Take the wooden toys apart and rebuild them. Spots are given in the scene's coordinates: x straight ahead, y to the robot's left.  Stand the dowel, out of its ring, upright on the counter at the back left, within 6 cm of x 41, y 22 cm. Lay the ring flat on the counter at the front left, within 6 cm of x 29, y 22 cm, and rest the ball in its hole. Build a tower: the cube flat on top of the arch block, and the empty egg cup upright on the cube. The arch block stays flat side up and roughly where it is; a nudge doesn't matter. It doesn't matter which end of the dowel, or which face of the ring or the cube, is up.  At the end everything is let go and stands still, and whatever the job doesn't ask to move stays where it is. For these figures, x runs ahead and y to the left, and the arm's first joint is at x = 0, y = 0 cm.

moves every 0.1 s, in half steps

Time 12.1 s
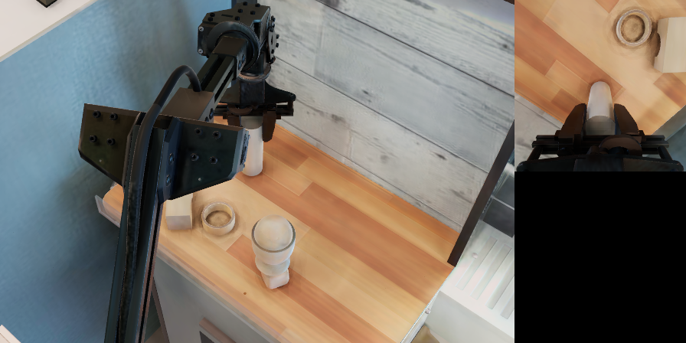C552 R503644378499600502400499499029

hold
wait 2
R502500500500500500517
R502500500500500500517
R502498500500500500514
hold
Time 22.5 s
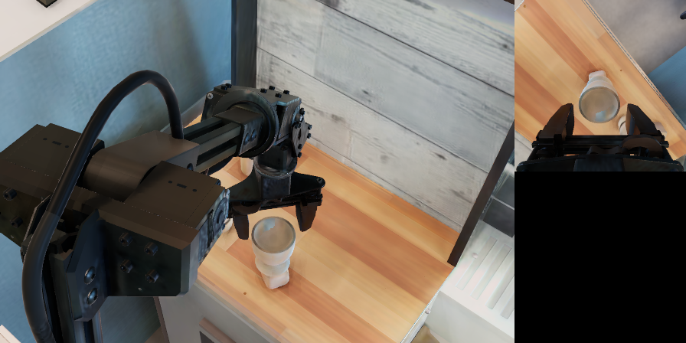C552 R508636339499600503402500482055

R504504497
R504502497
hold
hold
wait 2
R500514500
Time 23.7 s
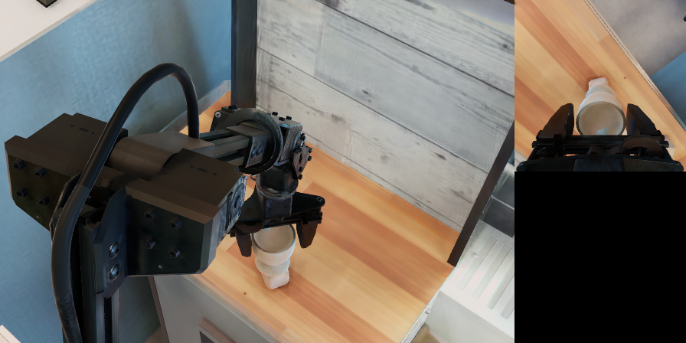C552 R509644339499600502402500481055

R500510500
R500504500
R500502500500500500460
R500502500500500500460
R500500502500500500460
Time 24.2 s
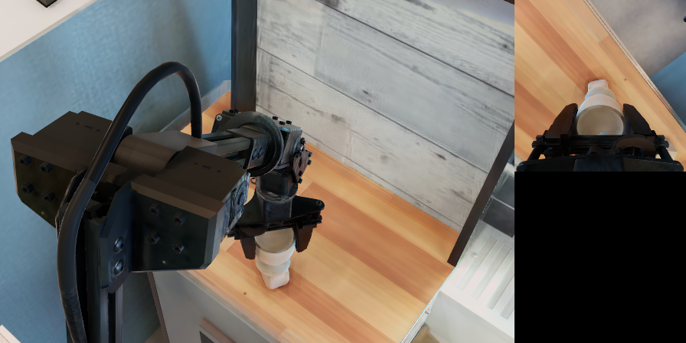C552 R509645339499600502402499481047

R500500500500500500460
R500500500500500500460
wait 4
R503490504
R503480508
R501472508502502500490
R502466512504504497490
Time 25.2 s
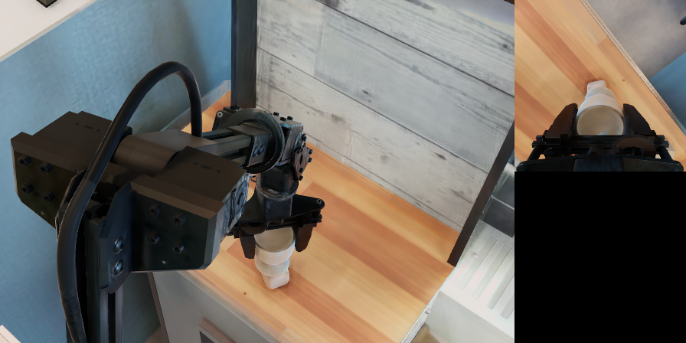C552 R509644338498600500402498481047

R506470535502514498490
R511470563502524500490
R519490586500536500490
R525512593498544500490
R519540574498532500490
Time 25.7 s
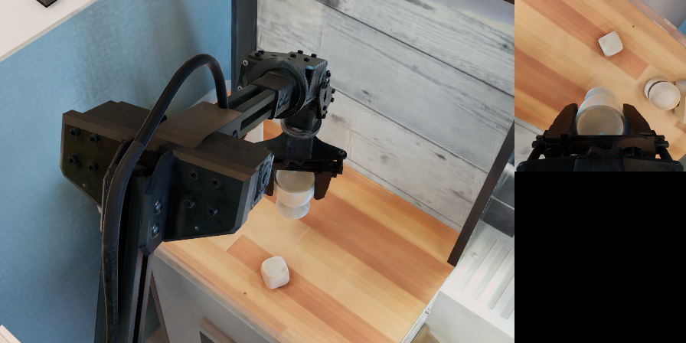C552 R515640355499600502401499510047

R509558549500518500490
R499560518498510500490
R492552501
R491532497
R492518499
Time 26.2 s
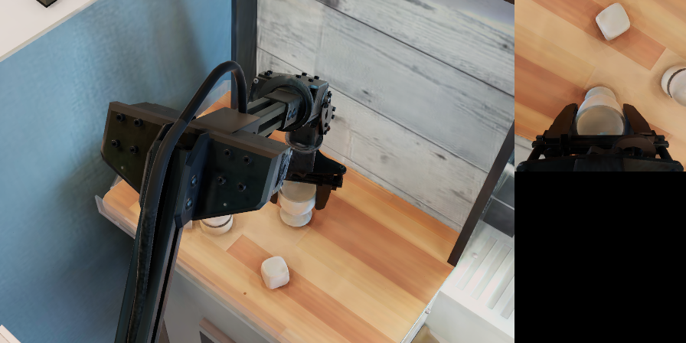C552 R516652358499600502401499516047

R492508501
R494502501
R494500501
R492502501
R494500501
R494500501
R494500501
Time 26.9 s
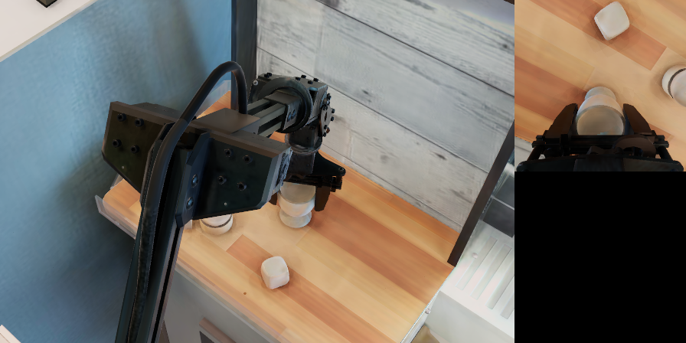C552 R516652358499600502401499517047

R494500501
R496500501
hold
hold
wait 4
R500500500498500502514
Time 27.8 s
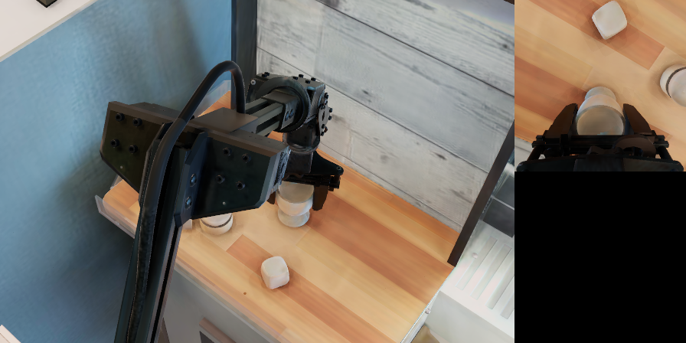C552 R516652359499600502401499517047

R502500500500500500510
R502500500500500500509
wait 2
R504498501
hold
R503472504
R503446506502500500500
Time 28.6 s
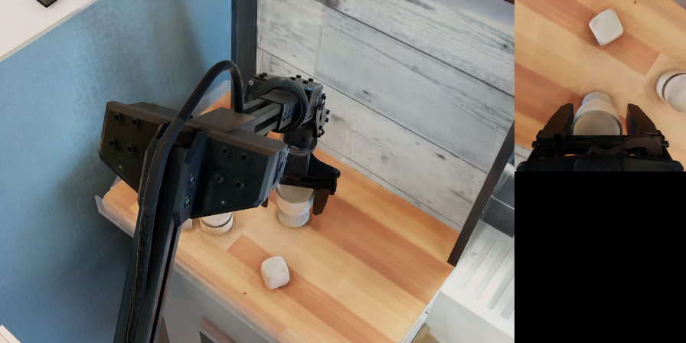C552 R514652357498600498401498516055

R503440495502510500500
R501436486504522497500
R498456466506554497492
R495474450506580497492
R492490443506584497500
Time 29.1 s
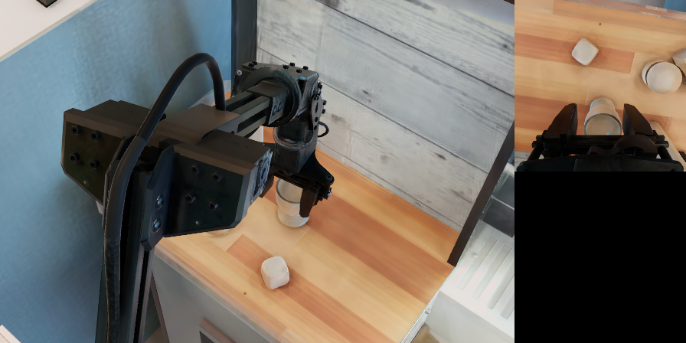C552 R512643350500600500417500556048

R489500441506584497500
R487512441504578497500
R488520445502572498500
R497526462502546500500
R504530477500518500500
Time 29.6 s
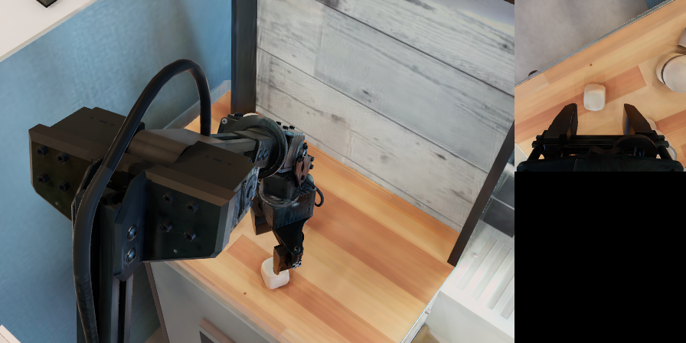C552 R509648337502600501460500592048

R508524488
R505520493498502500500
R503512495
R503506495
hold
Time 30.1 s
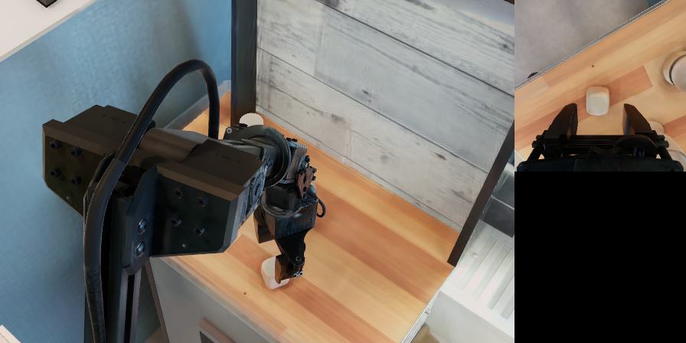C552 R509651336502600501462500593048

hold
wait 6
R496512501
R492524499500498500500
R491534497
R491534495
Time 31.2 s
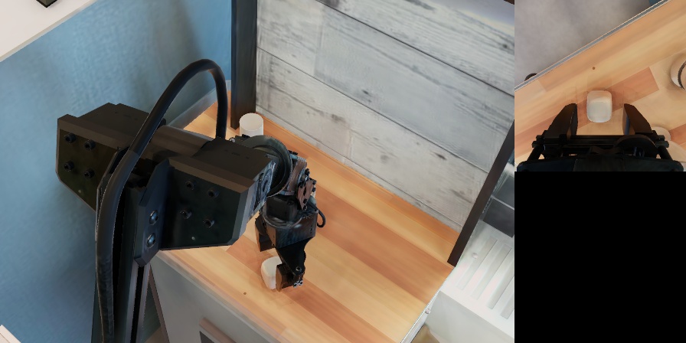C552 R509656336502600502462500593048

R491528497498498502491
R493520497500498502491
R494512499500500500489
R496506501498500500493
R496502501500500500463
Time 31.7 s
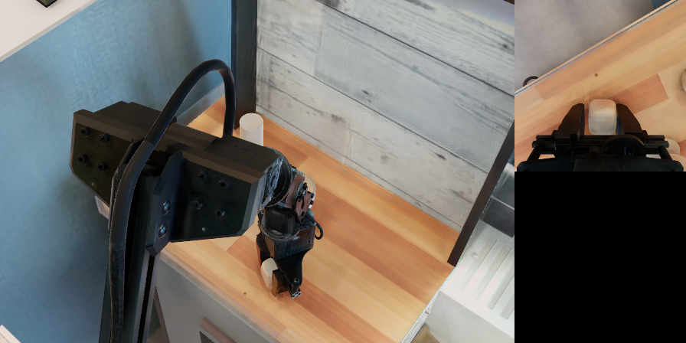C552 R509659335502600501462500593030

R496500503500498500467
R496500503500500502474
R496500503500500502474
R498500502500500500474
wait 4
R499472504
R499446508
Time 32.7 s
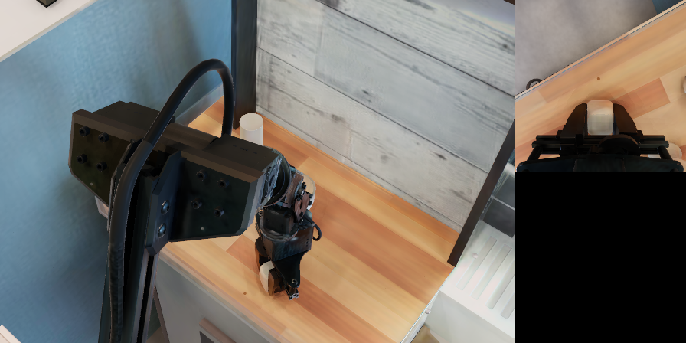C552 R508659334501600499462502593026

R477422531504508499490
R457408552508518497490
R433424569506520499490
R416444578504522499490
R418466574504522499490
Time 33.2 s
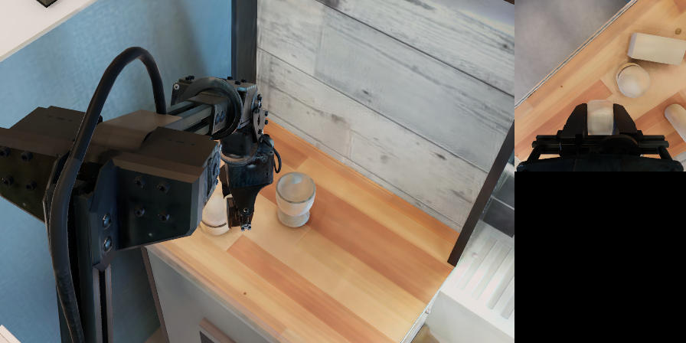C552 R496641348502600499482501598026

R419482567504518499490
R430504553500516500490
R437518548500512500490
R455540530500508500490
R468554516
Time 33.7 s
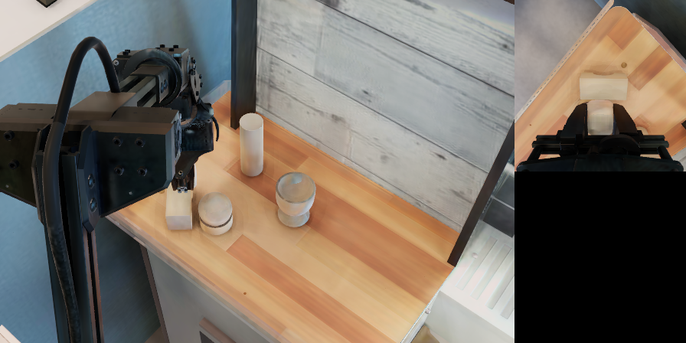C552 R482645359503600500494500600026

R482550501
R489540496
R495524495
R495518495
R498508498
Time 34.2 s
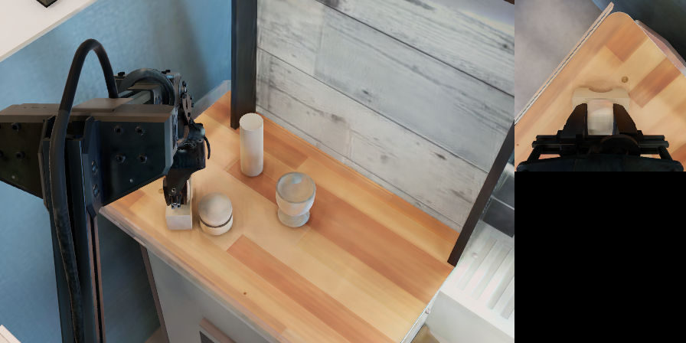C552 R479652359503600501493499600026

hold
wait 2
R500502500498504502517
R500502500498502502517
R500500500500502500514
hold
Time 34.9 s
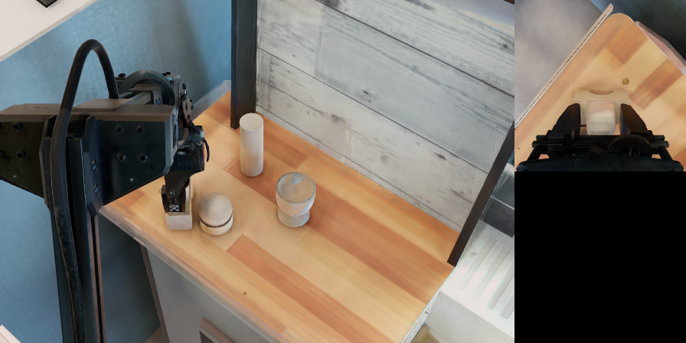C552 R479652359502600500495500600042

hold
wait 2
R501488504
R501476508
R501466506
R501456508
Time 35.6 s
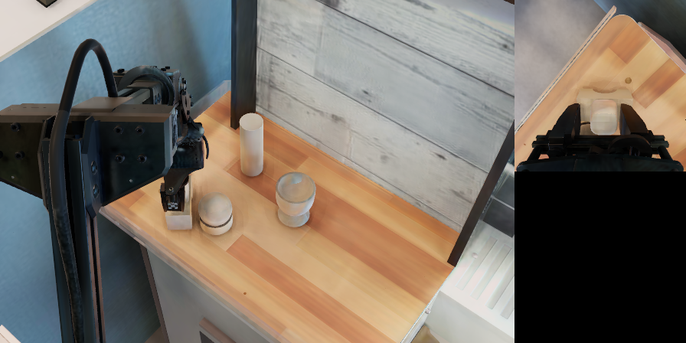C552 R479650358502600497495503600042

R518444507504490499500
R534438506506480499500
R562446503506450499514
R586454501504426499514
R600474501502422500507
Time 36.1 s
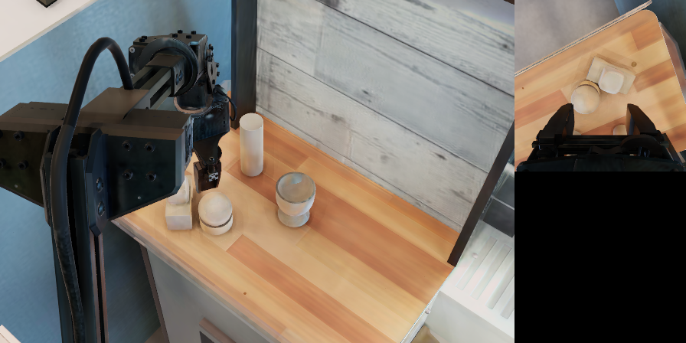C552 R489639359501600500451500587055

R604488500502422500500
R597498499500430500500
R593504498500434500500
R579516496500446498500
R571518498502458498500
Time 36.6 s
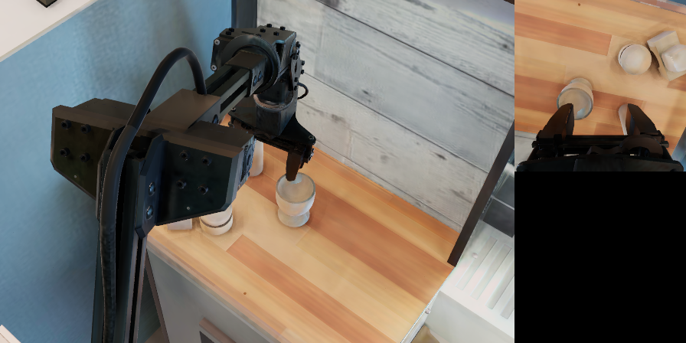C552 R509639361499600502408498540055

R550528493500476498500
R536536485498492500500
R522532486
R516522489
R511514492
